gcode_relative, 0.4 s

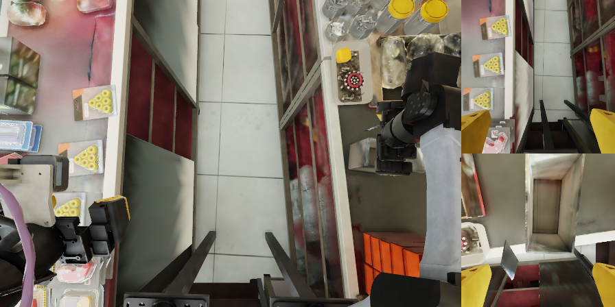R 407 -317 117, -2 -24 -97, -100 7 0, 93. L 281 229 315, 47 -1 -88, 1 -100 2, 93. Camera 306 -2 697, 13 4 -99, 1 -100 -4

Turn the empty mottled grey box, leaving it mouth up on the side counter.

T1 G91 G1 X-2.8 Y0.9 Z-3.6 A-0.1 B0.3 C0.4 S93.0
